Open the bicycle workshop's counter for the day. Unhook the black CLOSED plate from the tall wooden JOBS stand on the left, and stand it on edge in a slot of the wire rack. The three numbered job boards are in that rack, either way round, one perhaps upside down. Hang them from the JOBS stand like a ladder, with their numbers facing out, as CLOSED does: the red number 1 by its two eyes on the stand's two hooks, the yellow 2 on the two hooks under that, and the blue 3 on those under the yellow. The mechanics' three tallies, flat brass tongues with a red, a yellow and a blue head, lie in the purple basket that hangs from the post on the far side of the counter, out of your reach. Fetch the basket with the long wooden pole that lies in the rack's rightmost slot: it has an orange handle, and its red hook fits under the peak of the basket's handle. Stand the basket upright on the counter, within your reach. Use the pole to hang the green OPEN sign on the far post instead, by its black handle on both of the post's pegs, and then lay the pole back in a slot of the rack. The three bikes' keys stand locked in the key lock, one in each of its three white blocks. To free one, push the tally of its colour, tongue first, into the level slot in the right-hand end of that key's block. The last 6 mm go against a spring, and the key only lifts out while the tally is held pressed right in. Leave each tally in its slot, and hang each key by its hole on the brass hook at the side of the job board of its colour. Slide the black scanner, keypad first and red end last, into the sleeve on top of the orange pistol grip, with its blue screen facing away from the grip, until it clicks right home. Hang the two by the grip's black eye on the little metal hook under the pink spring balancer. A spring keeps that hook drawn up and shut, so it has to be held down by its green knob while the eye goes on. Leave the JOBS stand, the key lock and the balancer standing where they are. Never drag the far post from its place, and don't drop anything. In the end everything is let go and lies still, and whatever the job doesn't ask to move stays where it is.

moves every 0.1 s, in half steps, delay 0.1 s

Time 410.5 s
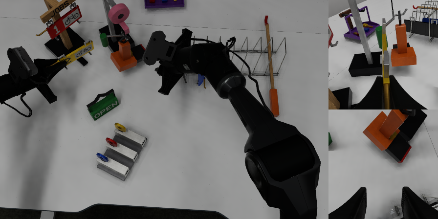C566 R499702369458580543541474588036 L435704373574527562560515421005

R549530507477544513500 L505536560480478484495
R549532507475544513500 L508538557485482488495
R549532507475544513500 L490526555491488493495
R549532507475544513500 L471514551494490497495
R549538505473544511496 L474506535496494500495
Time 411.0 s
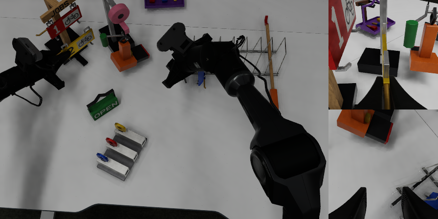C566 R508704371464582544567490574036 L435710384569526567569500428005

R549542503473542511500 L482504518
R547542503473542511500 L490508505
R547538505475542513500 L494508503
R547534507475544513500 L494508503
R547532509475544513500 L494508503
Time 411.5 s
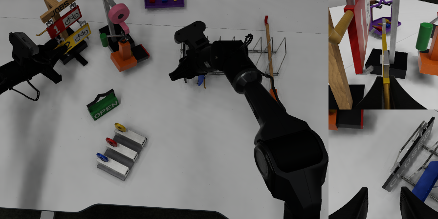C566 R516710372469586541586507551033 L433709387569526568570499429005

R547530509475542513500 L496506502
R547530507475542511500 L498504500
R535524504483528508500
R530524503483526506500
R528522503485524506500
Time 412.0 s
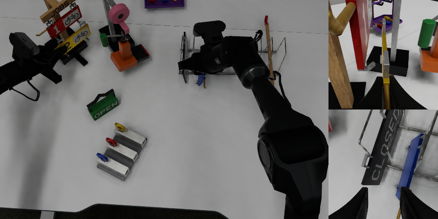C566 R524713374473589537595519524033 L433710387568528568571499429005

R530524503483526508500
R524520501487520505500
R522518502488516503495
R518516502490514503495
R520518502488516503500
